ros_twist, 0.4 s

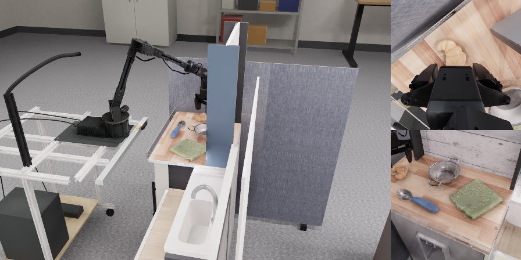R 303 195 49, -1 -1 -100, 82 -57 0, 53. Camera 567 -1086 660, -20 86 -48, 97 23 0

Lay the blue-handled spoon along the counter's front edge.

twist: {linear: {x: -0.001, y: -0.001, z: -0.014}, angular: {x: 0.00, y: 0.00, z: 0.00}}
gripper: {position: 0.053}
